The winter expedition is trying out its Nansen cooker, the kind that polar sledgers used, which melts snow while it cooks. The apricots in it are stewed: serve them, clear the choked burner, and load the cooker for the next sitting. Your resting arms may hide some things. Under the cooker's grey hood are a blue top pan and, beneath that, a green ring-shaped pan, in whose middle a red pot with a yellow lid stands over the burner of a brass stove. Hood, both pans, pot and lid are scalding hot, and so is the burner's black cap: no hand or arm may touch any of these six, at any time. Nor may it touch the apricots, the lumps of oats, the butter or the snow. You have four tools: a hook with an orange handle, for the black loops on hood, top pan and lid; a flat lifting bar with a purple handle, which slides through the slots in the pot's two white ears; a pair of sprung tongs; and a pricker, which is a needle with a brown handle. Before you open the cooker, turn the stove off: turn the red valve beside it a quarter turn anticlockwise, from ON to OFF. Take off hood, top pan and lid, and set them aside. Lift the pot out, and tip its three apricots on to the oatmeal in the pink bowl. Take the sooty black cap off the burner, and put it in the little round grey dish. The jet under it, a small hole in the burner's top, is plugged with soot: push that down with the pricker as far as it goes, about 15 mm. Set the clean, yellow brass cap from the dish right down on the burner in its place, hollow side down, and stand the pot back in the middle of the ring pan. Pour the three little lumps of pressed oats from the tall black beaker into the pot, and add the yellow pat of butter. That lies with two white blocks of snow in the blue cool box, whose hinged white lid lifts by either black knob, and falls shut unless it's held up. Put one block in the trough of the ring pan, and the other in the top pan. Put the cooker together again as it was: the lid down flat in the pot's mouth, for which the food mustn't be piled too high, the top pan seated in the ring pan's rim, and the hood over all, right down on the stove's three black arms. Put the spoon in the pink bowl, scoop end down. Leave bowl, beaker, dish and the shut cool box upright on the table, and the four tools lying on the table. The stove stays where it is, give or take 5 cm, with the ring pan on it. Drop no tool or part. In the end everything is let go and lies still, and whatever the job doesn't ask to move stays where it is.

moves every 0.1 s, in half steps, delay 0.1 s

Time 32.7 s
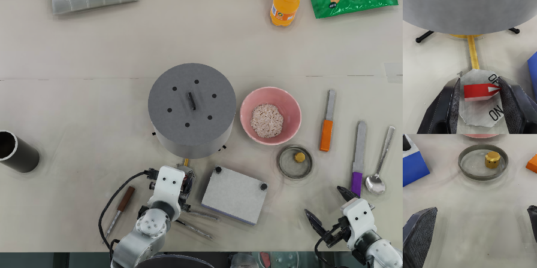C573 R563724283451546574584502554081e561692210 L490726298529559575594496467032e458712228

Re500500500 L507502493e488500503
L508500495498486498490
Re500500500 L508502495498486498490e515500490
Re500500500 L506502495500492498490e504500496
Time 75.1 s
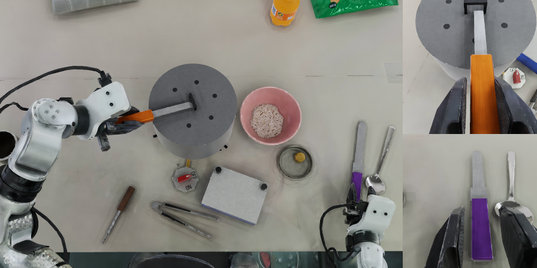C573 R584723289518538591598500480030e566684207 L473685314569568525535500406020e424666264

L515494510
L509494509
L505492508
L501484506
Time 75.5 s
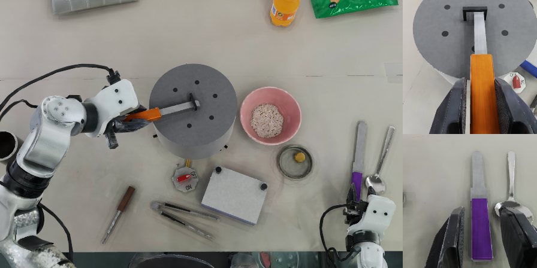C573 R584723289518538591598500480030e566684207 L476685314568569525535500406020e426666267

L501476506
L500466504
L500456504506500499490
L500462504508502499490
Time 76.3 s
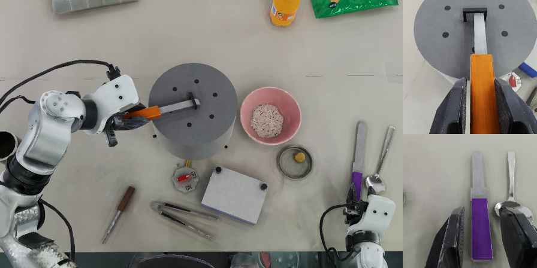C573 R584723289518538591598500480030e566684207 L476682314567570524535498406020e427664268

L501478508510502497490
L501482506508502497490
L500490502
L500494502
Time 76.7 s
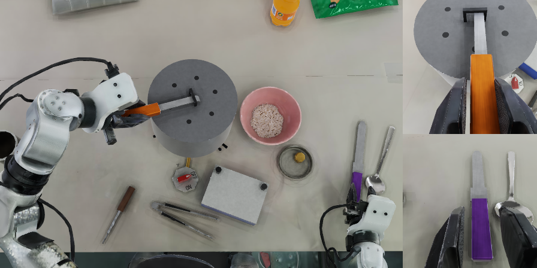C573 R584722289518538591598500480030e566684207 L476680315568569526535501406020e427663268

L502496500
hold
hold
hold
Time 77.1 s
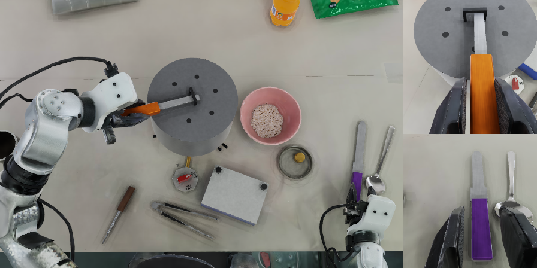C573 R584722289518538591598500480030e566684207 L476679315568569526535501406020e427663268

hold
L500506500
L498512500
L498516498
L500518498
L502516496
L502516496
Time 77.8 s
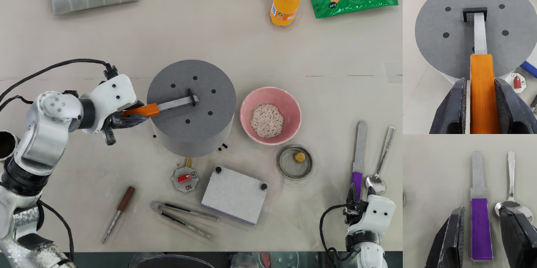C573 R584722289518538591598500480030e566683207 L475682315567569526536501407020e426665267

R496470498502498500514 L502516496
R494440499502496498514 L502516496
R492444503502496500507 L502512496
R469452509508484495500 L502506496
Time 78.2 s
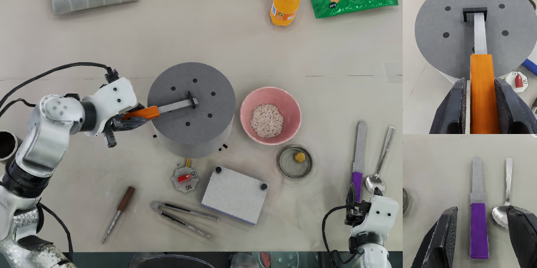C573 R583717289517538591598498482043e567680205 L475684315568569526535501406020e426666266

R450458507511472491500 L502504496
R437458509512464485500 L496504496
R433458513514460480500 L491504495
R433462515514460480500 L487502493
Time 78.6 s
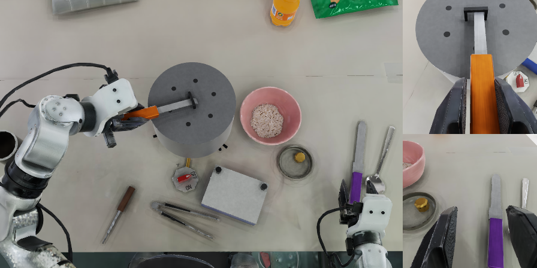C573 R575710290505533594600493497044e568676204 L474684315567569527535502406020e425666266

R433466515514458480500 L485502494
R431470515512458483500 L481502492
R431472515512458483500 L477502490
R433474513512460483500 L477500490
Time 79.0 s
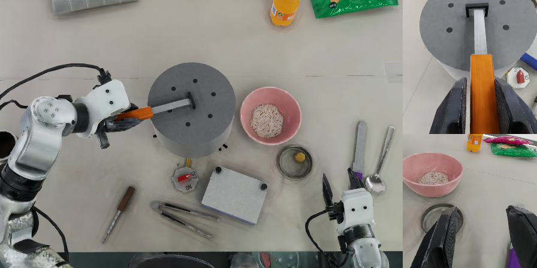C573 R564704294484525595596482521044e569675206 L471683315567569528535503406020e424666264

R433476511512460483500 L483496490
R433478509510460483500 L479480488
R434478507510458483500 L470466485
R434478503510458483500 L484476480506504499490
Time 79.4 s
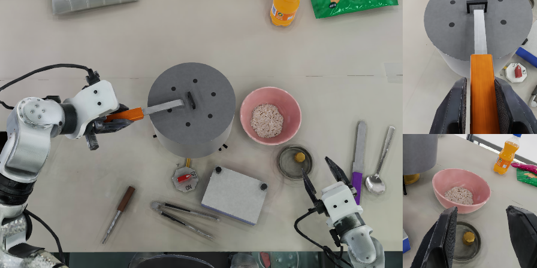C573 R552699296463521590585470542044e570675210 L467680313568568527535503406020e422664262

R438480501510460483500 L501496476514510500490
R439482496510462483500 L524502465524520499490
R437482495510460483500 L532496464534526498490
R437480491510460483500 L536498462538528500490
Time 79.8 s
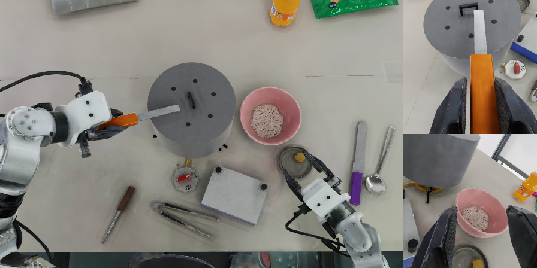C573 R541694297443519580569458559044e572675215 L467679309569566530529512405020e419663257

R436480487510460481500 L538496464538528500490
R436480481510460481500 L542498463540526500490
R436478481512460483500 L545504465540526500490
R437476477512460483500 L546508463540526500490
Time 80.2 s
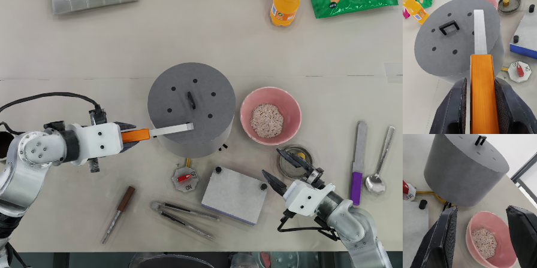C573 R530690295428521566547446570044e573674220 L472680303573559533515534407020e416665251

R439476474510462483500 L545510465540524502490
R460486480505474487500 L528510477526514501490
R468488483505480489500 L524508479524512499490
R470488483503480490500 L518512480522510500490
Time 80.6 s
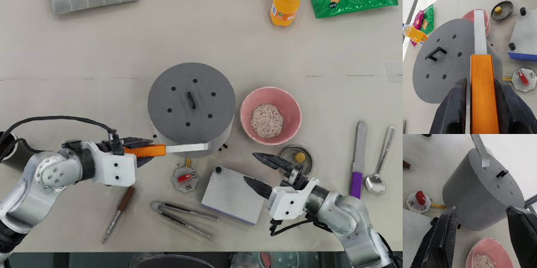C573 R520685292418525551527438573044e573672224 L479681298578552535504552415020e415668247

R468484483505480489500 L520516476520512500490
R474490487503484492500e500504514 L516510482516510500490
R479492488502488496500e499506512 L513508487512508501490
R483490492504490496500 L507510487508504499490
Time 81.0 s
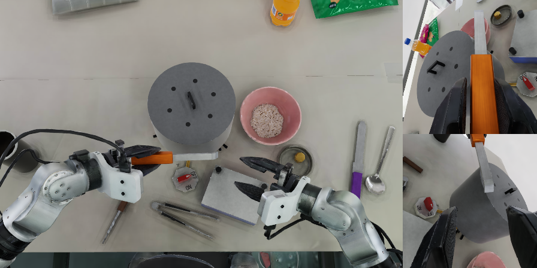C573 R515683289414528542515434574044e573671227 L482682295580548536499562422020e414670245

R487488493504490496500 L505512487506504499490
R487492495502492496500 L505510489506504499490
R487494495502492496500 L505508491506504499490
R487494493502492496500 L505512489504504500490
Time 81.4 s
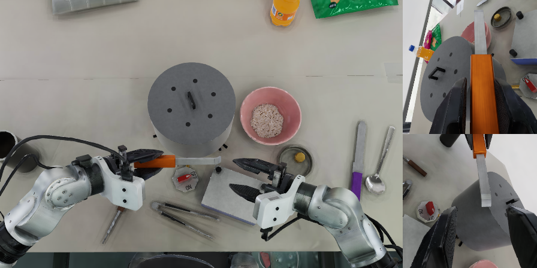C573 R512681288412530538509432573044e573671229 L483682293581545537497567426020e414671244

R491494495500494498500 L503512492
R496498498 L503510494
L502510496
L500510496
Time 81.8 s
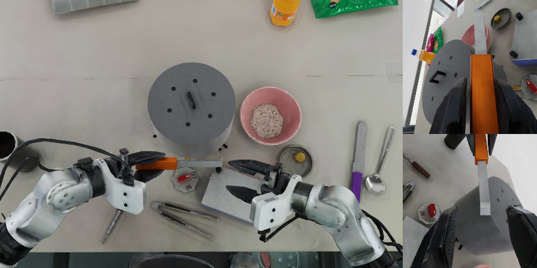C573 R511680287412531535505431573044e573671230 L484682292582544537496569428020e414672244

L500512496
L500510496
L500508498
L500506498
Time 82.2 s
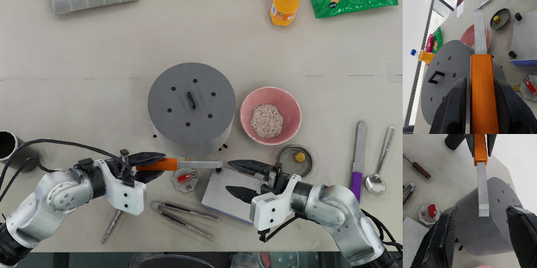C573 R511680287411531535505432573044e573671230 L484683292582544537496569427020e414672243

L500504498
L500502500
hold
hold
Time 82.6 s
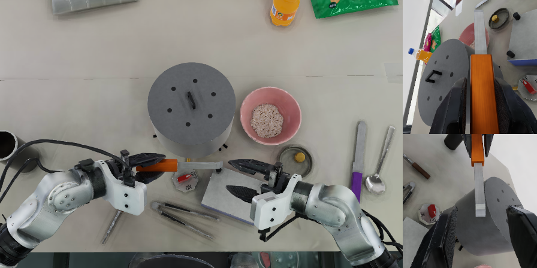C573 R511680287411531535505432573044e573671230 L484684292582544536496568427020e414672243

hold
hold
R477506509
R458512517
R463516512
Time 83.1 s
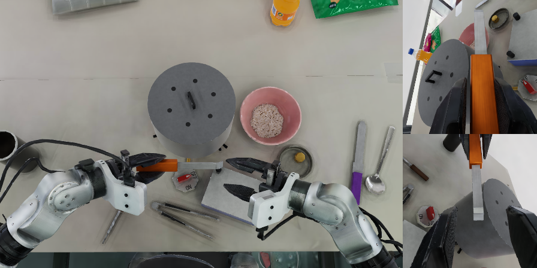C573 R508680288411529535506432573044e573672232 L484684292582544536496568427020e414672243

R471524511
R471520511
R469516511
R475516509
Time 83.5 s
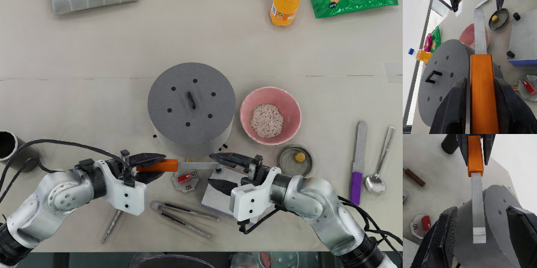C573 R503682290411529534506433574044e571675237 L484684292582544536496568427020e414672243

R479512508
R483508506
R485508506
R485506506
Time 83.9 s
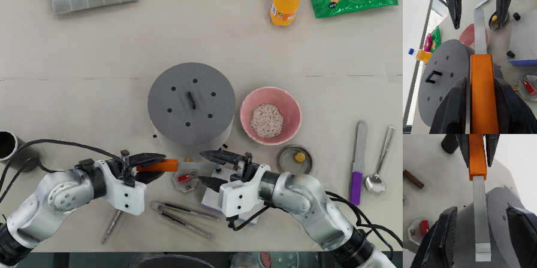C573 R499684292411530534506433574044e569677241 L484684292582544536496568427020e414672243

R485506506
R487506505
R492504505
R498502502
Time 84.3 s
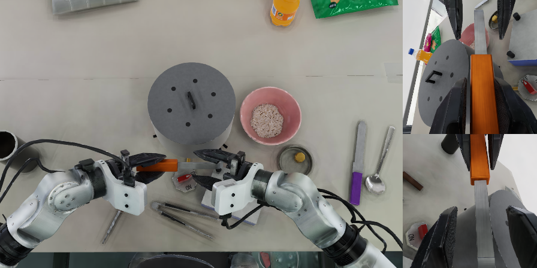C573 R496685293411530534506433574044e568678243 L484684292582544536496568427020e414672243

R500500502504498500460
R500498502504498500460
R500498500504498498472
R498498500502500498489
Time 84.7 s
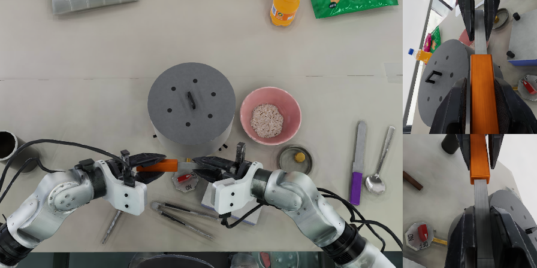C573 R496685293411530533505433574012e568679243 L484684292582545536495568427020e414672243

R498498500502500500489
R498498500502500500489
hold
hold
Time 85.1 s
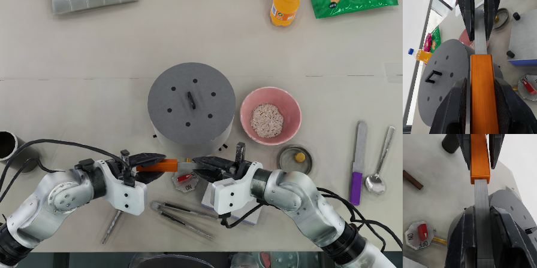C573 R496685293411531534505433574012e568679243 L484684292582545536495568427020e414672243

hold
hold
L500500500502500500537
L500500500502500500537
L500502498500500500529
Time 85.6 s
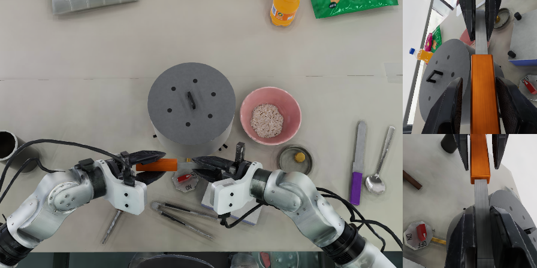C573 R496685293411531534505432573012e568679243 L484684292582544537496568427037e414672243

L500502498500500500509
hold
hold
hold
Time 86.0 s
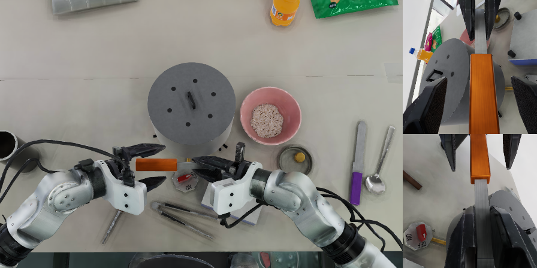C573 R496685293411531534505432573012e568679243 L484684292582544537496568427056e414672243

R500500498512500501490 L496500496490500499500
R500498498522500500490 L489498495478500498500
R498496496536498500490 L485498494464498498500
R495492494544498501490 L481496496457496497500
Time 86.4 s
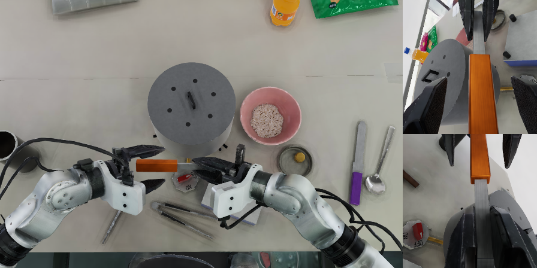C573 R496685293411528536505427568012e568680242 L483684291582547533495563423056e414671243

R493494495546498501490 L481496494455494495500
R493494495546498501490 L479496494453494493500
R493494493546498501490 L483496494455494493500
R497498492546498501490 L489496493455494493500
